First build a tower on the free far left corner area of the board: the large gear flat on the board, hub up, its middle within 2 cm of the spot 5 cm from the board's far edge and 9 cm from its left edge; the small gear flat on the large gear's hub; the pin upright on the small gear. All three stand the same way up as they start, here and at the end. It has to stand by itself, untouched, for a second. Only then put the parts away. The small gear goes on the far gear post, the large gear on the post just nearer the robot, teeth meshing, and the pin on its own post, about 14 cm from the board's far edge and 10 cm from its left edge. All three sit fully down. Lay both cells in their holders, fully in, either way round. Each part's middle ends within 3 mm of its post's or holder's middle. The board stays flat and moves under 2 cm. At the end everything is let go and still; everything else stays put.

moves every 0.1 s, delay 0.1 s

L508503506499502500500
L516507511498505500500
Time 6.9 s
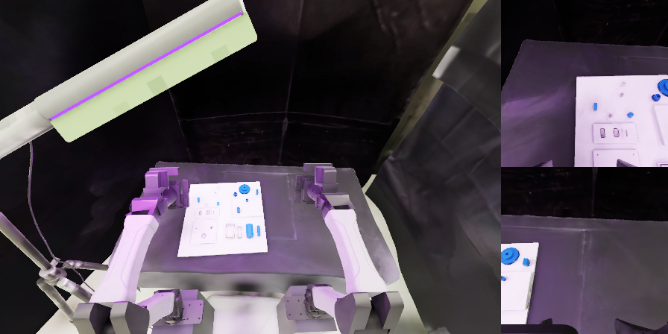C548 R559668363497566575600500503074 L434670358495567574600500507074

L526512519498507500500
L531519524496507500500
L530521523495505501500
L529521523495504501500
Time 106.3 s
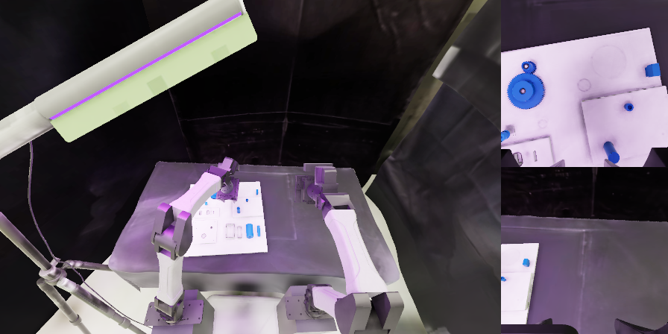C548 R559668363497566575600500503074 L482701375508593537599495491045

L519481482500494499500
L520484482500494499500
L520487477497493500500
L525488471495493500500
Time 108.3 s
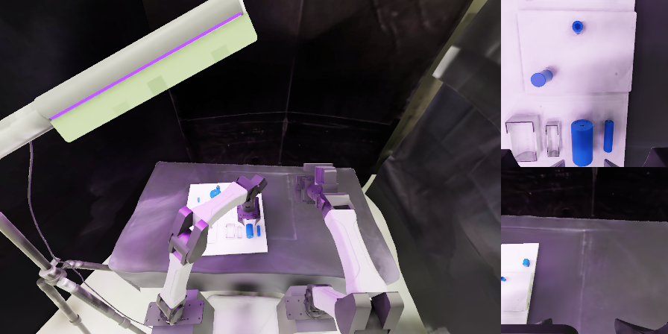C548 R559668363497566575600500503074 L505705350504599515600495508045

L498516492
L498513492497500502500
L498510493
L498509494
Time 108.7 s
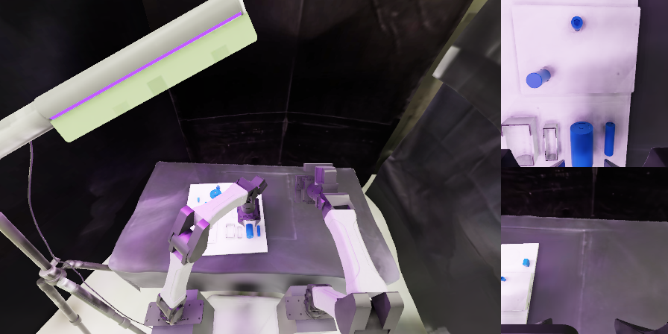C548 R559668363497566575600500503074 L506707349504599514599495508045

L498508494
L498507494
L498507495
L499504497
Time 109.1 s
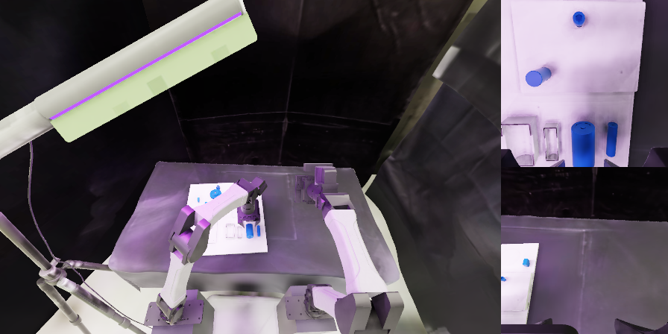C548 R559668363497566575600500503074 L505709349503599513600496509045

L500502499
hold
hold
L500505500
L500509500499501501500
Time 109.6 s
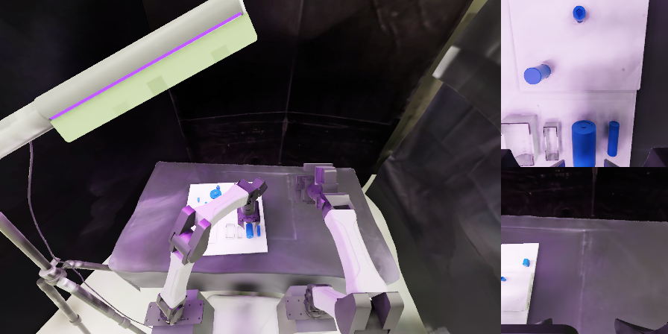C548 R559668363497566575600500503074 L505709348503599513600496508045

L500511500
L500512500498501502500
L500508500
L499507500499501502500
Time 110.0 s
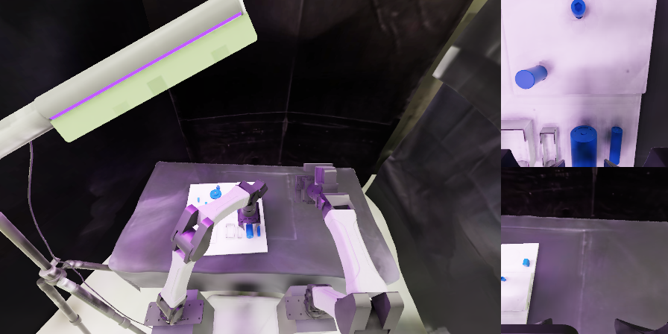C548 R559668363497566575600500503074 L505713348502599511600498508045

L500506501499501501500
L500505501
L500504501
L500503501500501501500
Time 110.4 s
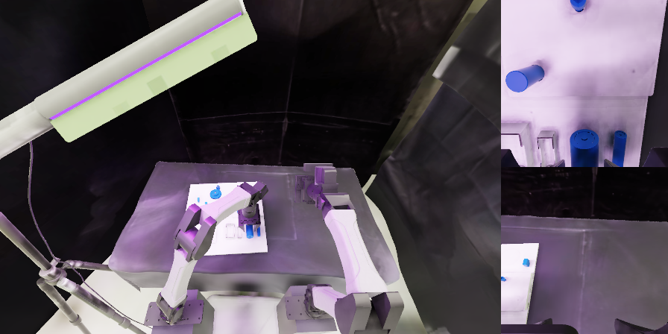C548 R559668363497566575600500503074 L505716348500600509600499508045

L499503501
L499503501
hold
hold
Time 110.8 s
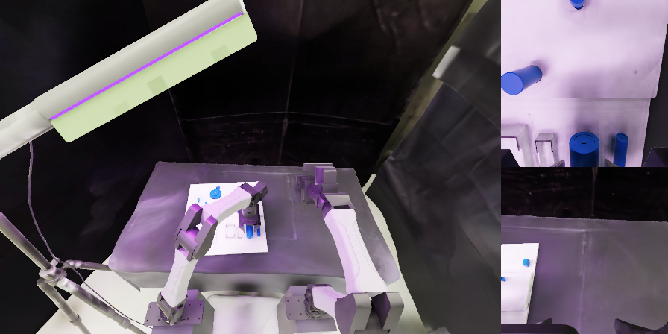C548 R559668363497566575600500503074 L505717348500600509600500508045

hold
hold
L500499501500501500479
L500499501500501500479
L500499501500500500492
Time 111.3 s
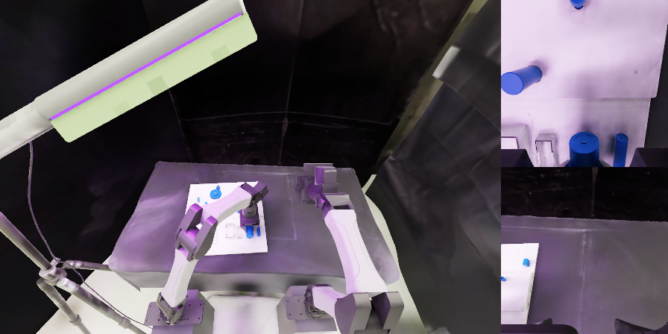C548 R559668363497566575600500503074 L505717348500600509600500508030

L500499501500500500495
L500499501500500500495
L500499501500500500495
L501491502502500498505
L503483503503500497500
L501466503503500497500
L500448504503500497500
L489446507504500496500
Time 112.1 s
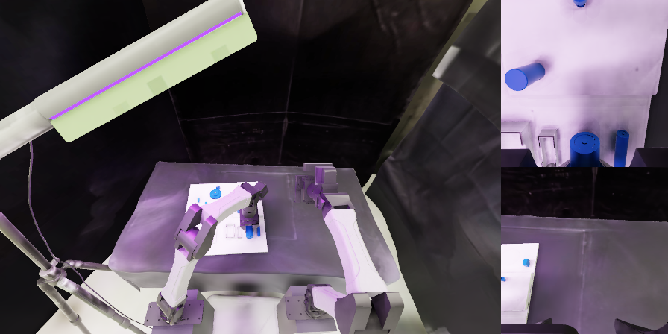C548 R559668363497566575600500503074 L505714347498600507600501508030

L477452509505500496500
L467459506504500497500
L462474506504500497500
L464487503504500497500
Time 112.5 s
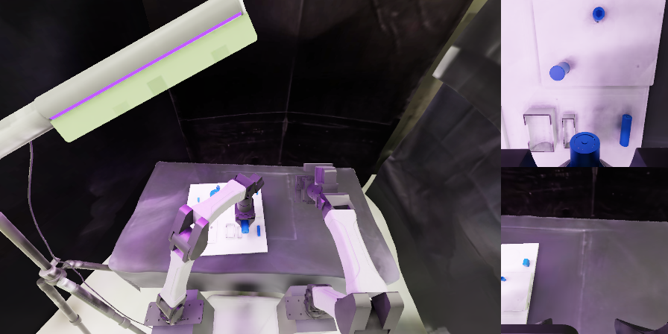C548 R559668363497566575600500503074 L497703348499600508600500508030

L466498498
L472500498501501499500
L477498499
L486492500503501498500
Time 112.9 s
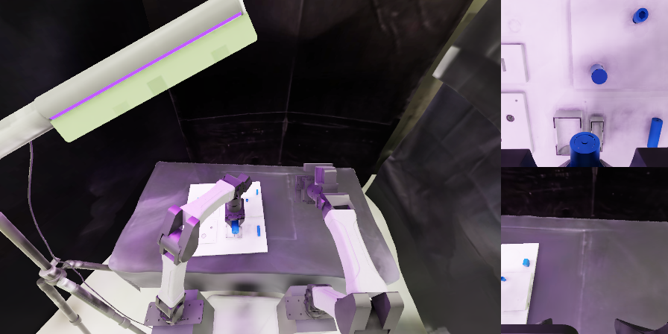C548 R559668363497566575600500503074 L489706348498600506600502508030

L490492501503500497500
L493494501503500497500
L493496501503499497500
L493497500503499497500
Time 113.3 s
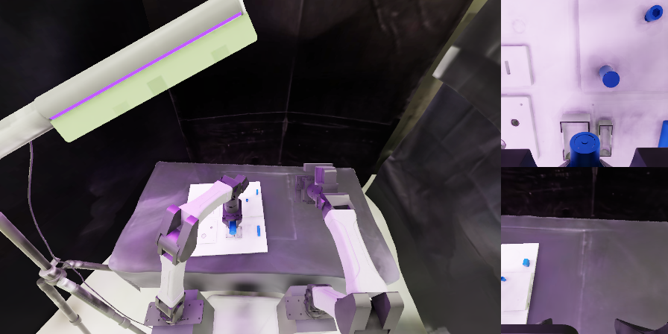C548 R559668363497566575600500503074 L486708348498600506600502507030

L493497500503499497500
L493496500503499497500
L494494500503499497500
L495491500503499497500
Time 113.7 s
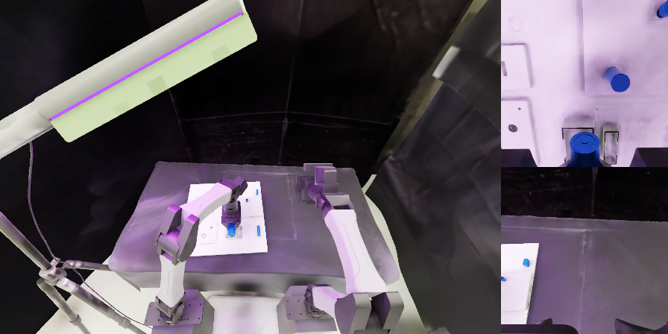C548 R559668363497566575600500503074 L485712347497600506600502507030

L496489501503499497500
L497487501504499497500
L497487502504499497500
L497487501504499497500
L497487501503499497500
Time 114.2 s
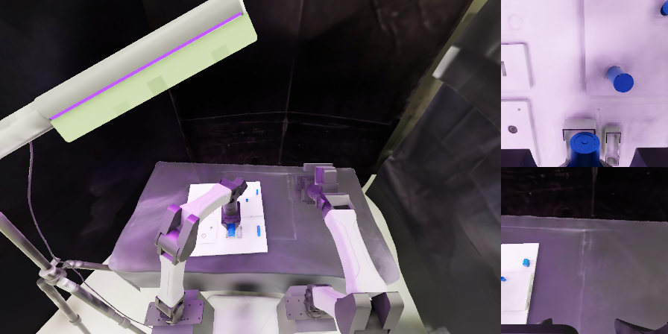C548 R559668363497566575600500503074 L485712347497600506600502506030

L498489502503499497500
L498494501
hold
L500501498
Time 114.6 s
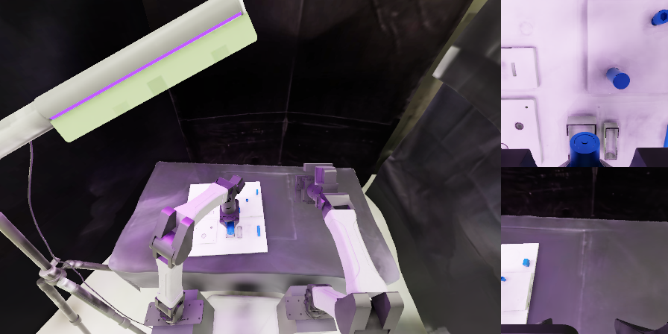C548 R559668363497566575600500503074 L484709348500600509600499507030

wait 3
L499501501
L498501502
L498504501499499501500
L498507500498499502500
L499507500
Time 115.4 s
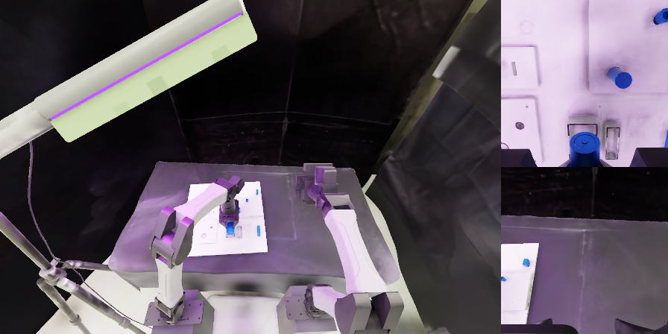C548 R559668363497566575600500503074 L484709348500600509600499507030

L499509500497500502500
L498512499496500503500
L498514499496500503500
L498516499495500503500
L498516499495500503500
L498515499496500503500
L498513499496499503500
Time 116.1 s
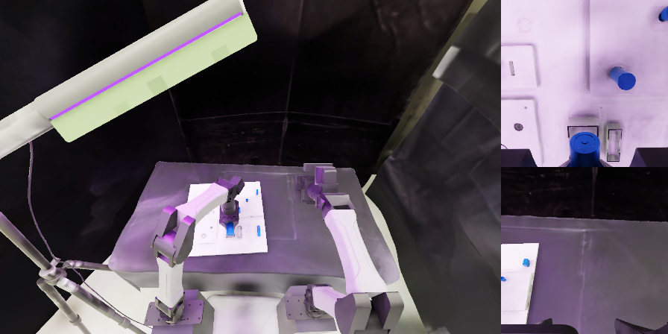C548 R559668363497566575600500503074 L484710348499600507600500507030

L498511499497500503500
L499511499497500503500
L499511499497499503500
L498511499497499503500
L499509500497500502500
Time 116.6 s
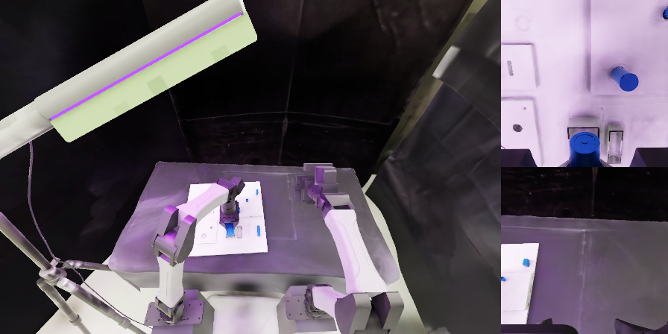C548 R559668363497566575600500503074 L483712347499600506600501507030

L499504500
hold
hold
hold
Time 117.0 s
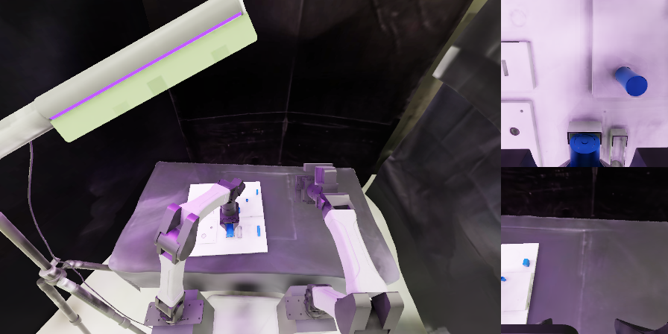C548 R559668363497566575600500503074 L483714347497600504600502507030

L501499502
L501499502
L501499502
L501498502
L501498502
L501498501
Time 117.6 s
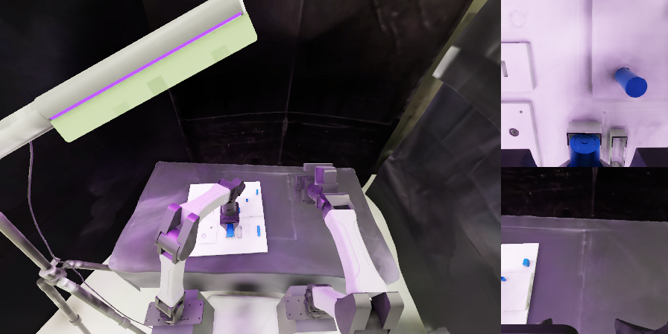C548 R559668363497566575600500503074 L483714347498600504600502507030

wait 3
L500500501
L499500501501500500500
L499500501
L499500501
L499500500501500501500
L499501501
L499503501
L499505501500500501500
L498506501
L499508501499500502500
L499508501
L499506501
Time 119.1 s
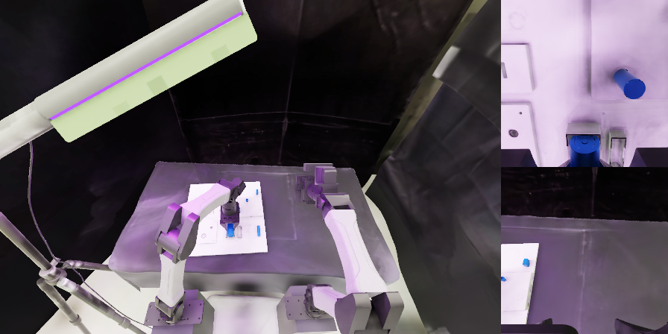C548 R559668363497566575600500503074 L483714348497600504600502507030

L499503502
L499502502
L499502502
L499502502
L500502502
L500502502
L500501502
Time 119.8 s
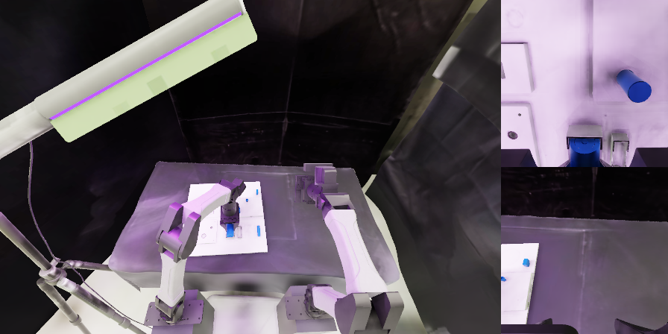C548 R559668363497566575600500503074 L483715347496600503600503507030

hold
hold
hold
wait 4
L500500500500500500515
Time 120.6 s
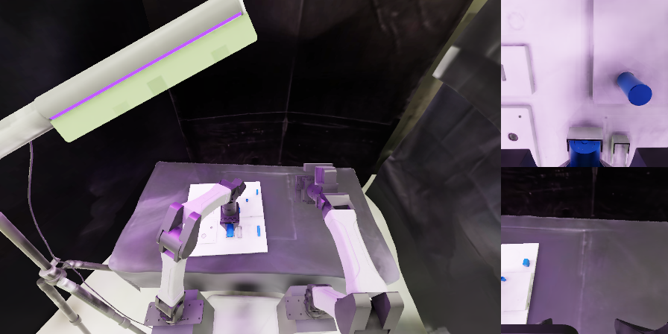C548 R559668363497566575600500503074 L483715348496600503600504507030

L500500500500500500515
L500500500500500500511
hold
hold
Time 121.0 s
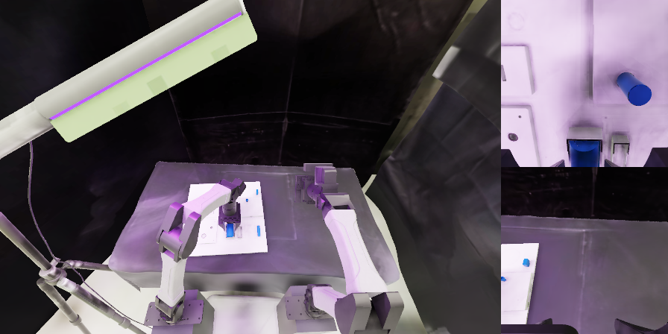C548 R559668363497566575600500503074 L483715348496600503600504507045

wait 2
L501492501503500498500
L502484502505500497500
L502469501505500497500
L502454500505500497500
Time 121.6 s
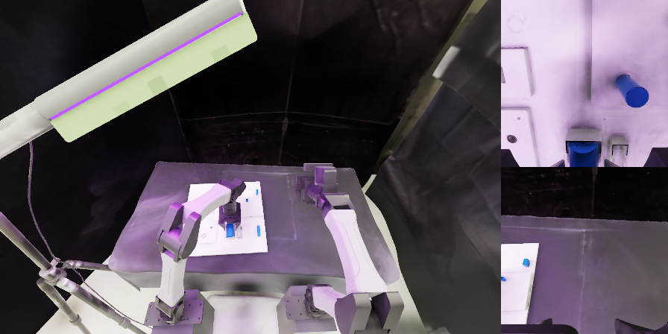C548 R559668363497566575600500503074 L483715349497600504600503507045

L512438501506500496500
L522431502507501496500
L534451502507500495500
L544475499506501496500
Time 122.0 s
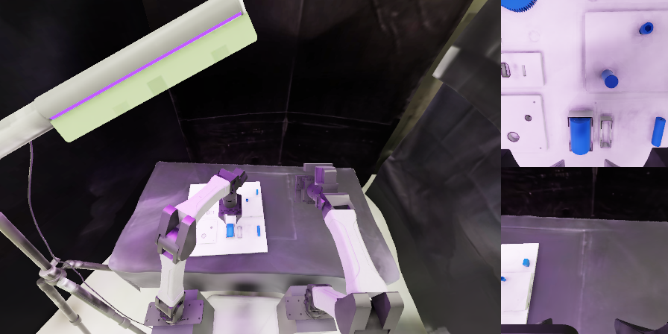C548 R559668363497566575600500503074 L488696351500599510600500506045

L544497493
L543510492499499500482
L541516493499498500482
L540515494500498500494
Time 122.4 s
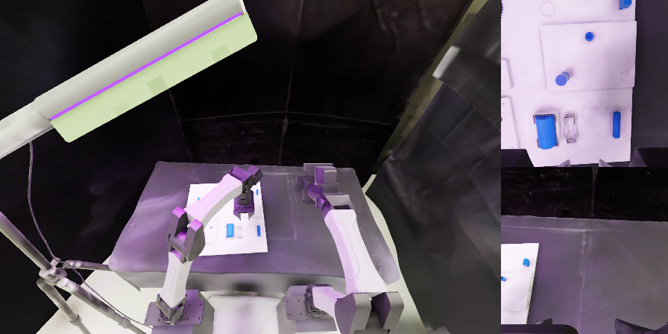C548 R559668363497566575600500503074 L503697350502599513600498503020

L529509497501497500506
L522513498
L517517498501497499500
L516521498
